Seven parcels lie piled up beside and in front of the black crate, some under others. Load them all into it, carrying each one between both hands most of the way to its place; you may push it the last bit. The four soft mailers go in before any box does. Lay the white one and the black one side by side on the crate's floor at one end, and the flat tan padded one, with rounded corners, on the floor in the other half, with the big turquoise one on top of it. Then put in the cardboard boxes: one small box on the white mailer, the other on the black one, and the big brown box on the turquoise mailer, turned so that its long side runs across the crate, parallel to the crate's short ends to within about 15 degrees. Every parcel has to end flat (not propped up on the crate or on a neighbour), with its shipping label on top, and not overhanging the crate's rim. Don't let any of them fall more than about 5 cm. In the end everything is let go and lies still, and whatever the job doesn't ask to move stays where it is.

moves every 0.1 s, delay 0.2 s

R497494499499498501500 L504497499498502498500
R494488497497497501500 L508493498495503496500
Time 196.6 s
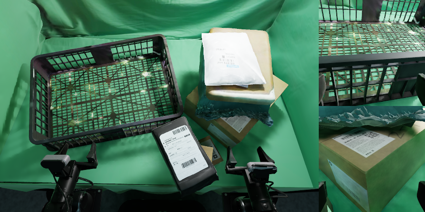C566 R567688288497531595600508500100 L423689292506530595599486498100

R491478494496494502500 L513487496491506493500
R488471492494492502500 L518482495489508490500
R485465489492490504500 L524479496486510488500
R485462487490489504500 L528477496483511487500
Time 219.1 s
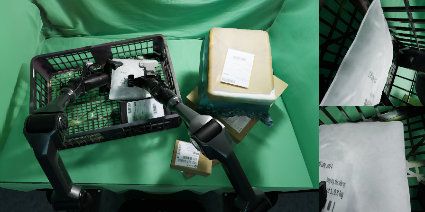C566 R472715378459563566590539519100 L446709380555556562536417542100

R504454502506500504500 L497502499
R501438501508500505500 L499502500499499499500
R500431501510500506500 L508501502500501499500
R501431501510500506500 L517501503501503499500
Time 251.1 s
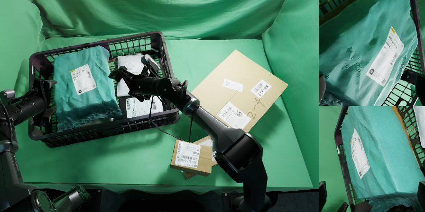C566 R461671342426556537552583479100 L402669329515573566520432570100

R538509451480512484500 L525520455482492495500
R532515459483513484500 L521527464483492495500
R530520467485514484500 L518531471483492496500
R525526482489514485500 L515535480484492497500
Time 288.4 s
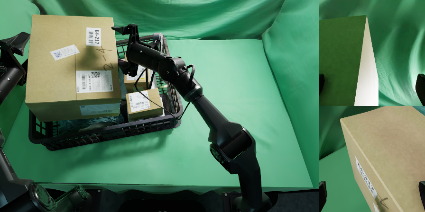C566 R457641363422526558491586449100 L398625348522517596533406509100

R444463451500495521500 L531525503499517488500
R453457450501495522500 L540521502500519488500
R456462449500494520500 L546518502501520488500
R458466448499493518500 L551512501501521487500
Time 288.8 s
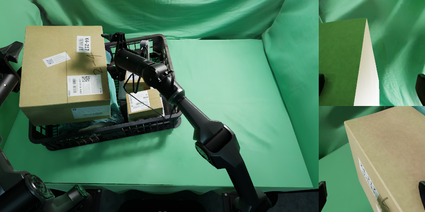C566 R447650365423525559488585449100 L388636349516520597532406514100

R459469447498492515500 L555506501502521487500
R469497464495494507500 L543513502499517487500
R477524480492496501500 L529523503495512487500
R497515500495501500500 L512518501496506490500
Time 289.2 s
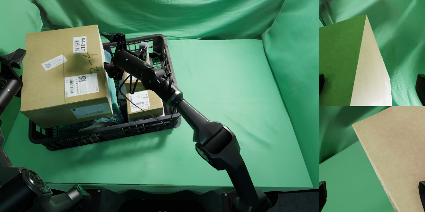C566 R447649366424517562480585452100 L386645349515522596531406517100

R518506519499506500500 L495510498498500493500
R520504518500505500500 L494498496500501495500
R520501514501503499500 L493496496500501496500
R515483510504502502500 L495486498502501499500
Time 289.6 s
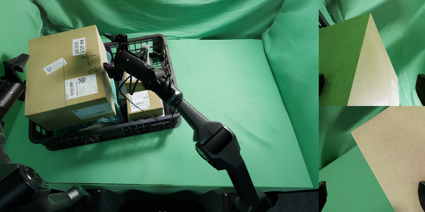C566 R448652367425519563478583449100 L384651349516526595526406521100

R509466504507502504500 L497478499504501503500
R505445499511501507500 L497463499508501507500
R504429498514501511500 L498450499510500510500
R504440497512501509500 L500460498508500509500
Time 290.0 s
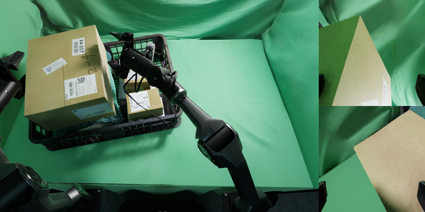C566 R452652371426518565476583449100 L383646349517522596526405517100

R504460498508501505500 L500476497505500505500
R504478499505502503500 L500493498
R503484499503502502500 L499498499
R503486499503501502500 L499498499
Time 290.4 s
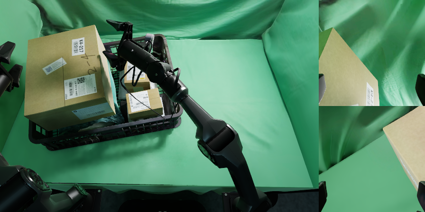C566 R451639371425508566471585457100 L383635349516515597534406509100

R503485499503501502500 L499498499
R503485499504501501500 L499498499
R503485499504501501500 L499498499
R503485499503501502500 L499498499
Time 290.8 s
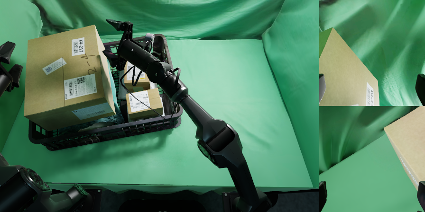C566 R452639371425508566471585457100 L383635349516515597534406509100

R503485499503501502500 L499498499
R503485499503501502500
R503486499503501502500
R503485499504501502500
R503486499504501501500
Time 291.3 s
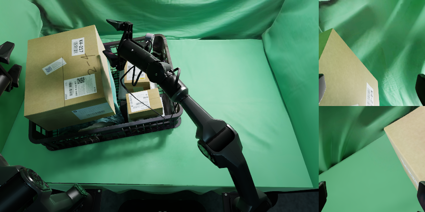C566 R452639371425508566471585457100 L383634349516515598534406509100

R503487500503502501500
R503487500503502501500
R503487500503502502500
R502488499503501502500
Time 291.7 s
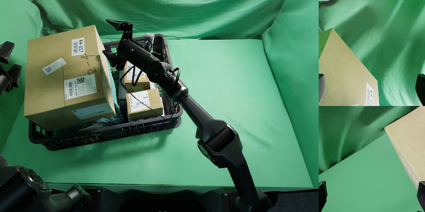C566 R452639371425507566471585457100 L383634349516515598534406509100

R502488499503501502500
R502488499503501502500
R503489499503501501500
R503489500503501501500
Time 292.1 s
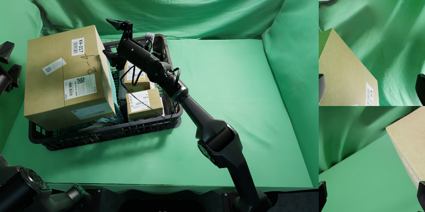C566 R452639371425507566471586457100 L383634349516515598534406509100

R503489500502502501500
R503489500
R503489499502501502500
R502488499503501501500
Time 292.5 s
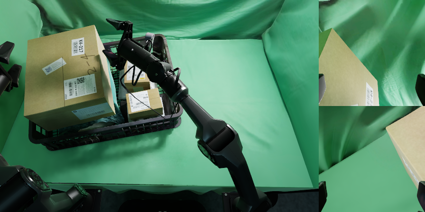C566 R452639371425507566470585457100 L383634349516515598534406509100

R502488499503501501500
R502489499503501502500
R502489499503501501500
R502489499503501501500
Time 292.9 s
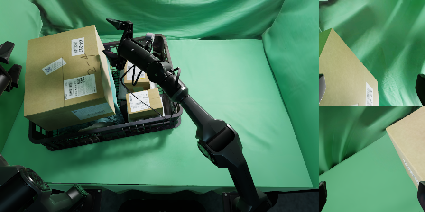C566 R452639371425507566470585457100 L383634349516515598534406509100

R502489499
R502489499502501501500
R502489499
R502489499503501502500
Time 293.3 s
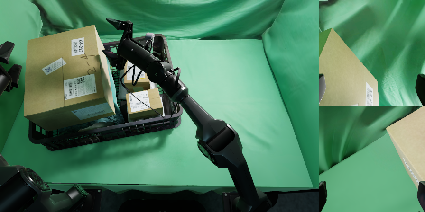C566 R452638371425507566470585457100 L383634349516515598534406509100

R502490499503501501500
R502490499
R502491499
R502491499
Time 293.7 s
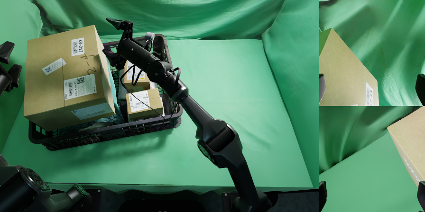C566 R452638371425507566470586458100 L383634349516515598534406509100

R507487496 L499496492500498501500
R512484493501501500500 L498491484501496503500
R520478489500502500500 L497486474502493505500
R527473487500502500500 L497486467502491506500
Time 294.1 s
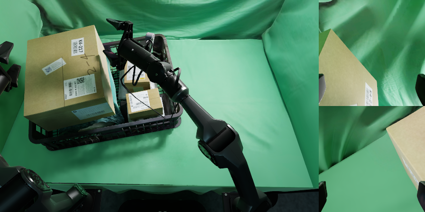C566 R452638370425508566471586457100 L382632348515514598535407508100

R533472483500503499500 L497485462503489507500
R536473481500503499500 L497484459503488507500
R534476480500502499500 L497485461503488507500
R532479480500502499500 L498486464503488507500
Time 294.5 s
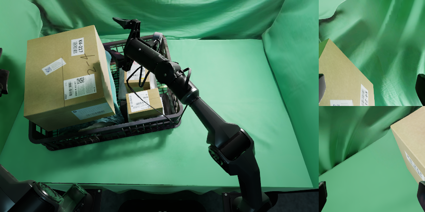C566 R460632366426510567472585456100 L382625336504509599541409507100

R528482482 L500491470502490506500
R525484484500502499500 L500493475502491504500
R521487487 L500496481501493503500
R518488489 L499498484501494502500
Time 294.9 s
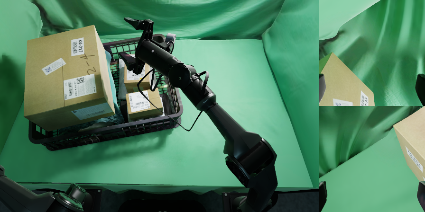C566 R469627359427512568472585455100 L381617324490503599549413508100

R513491493 L499502491500497500500
R508493496 L498505496
R505494498 L498506500
R504494499 L498506500
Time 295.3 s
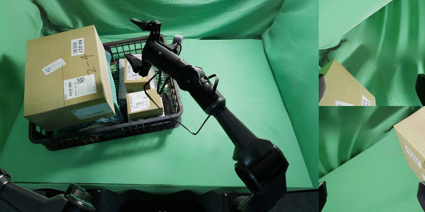C566 R473625356428513568472585454100 L381615319484501599552415509100

R504493499 L498506501
R504493499 L498506501
R504493499 L498506501
R504493499 L498506501
R504493499 L498506501
R504493499 L498505500
R504493499 L498504500
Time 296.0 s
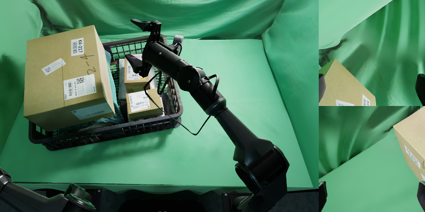C566 R474625356428513568473584454100 L381615319484501599552415510100

R503494499 L498504500
R502496500 L498504501
R501498501 L498504501
L498504501
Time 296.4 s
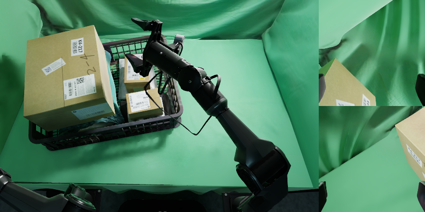C566 R474624355428513568472585455100 L381615319484501599552415510100

L498504500
L498504500
L498504501
L498504501
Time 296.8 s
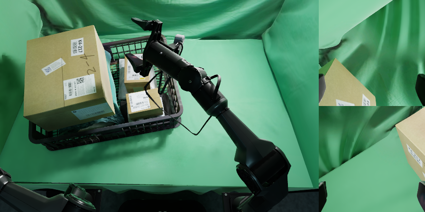C566 R474624355428512568472585455100 L381615319484501599552415510100

L499504501
L498504501
L498504500
L498504500
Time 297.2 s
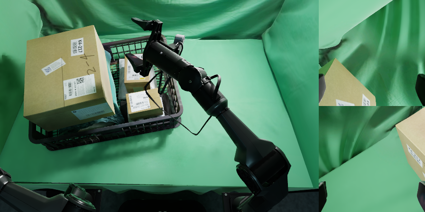C566 R474624355428512568472585455100 L381615319484501599552415510100

L498504501
L499504501
L498504501
L498504500
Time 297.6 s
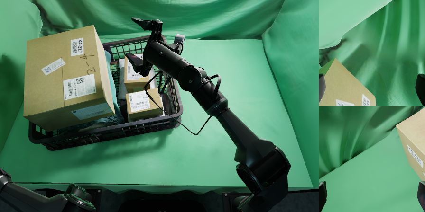C566 R474624356428512568472585455100 L381615319484501599552415510100

L498504500
L498504500
L498504501
done
